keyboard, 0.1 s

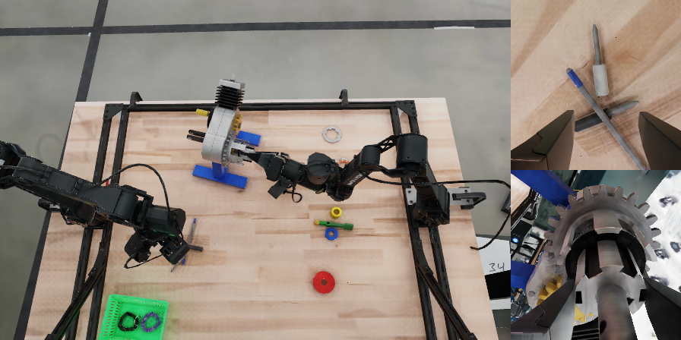R -29 898 412, -92 -6 39, -14 -87 -48, 40. L -247 982 190, 23 95 -22, -70 32 64, 39. Camera 1053, -2 92 38, 100 3 0

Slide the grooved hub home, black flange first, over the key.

R> a2 x11
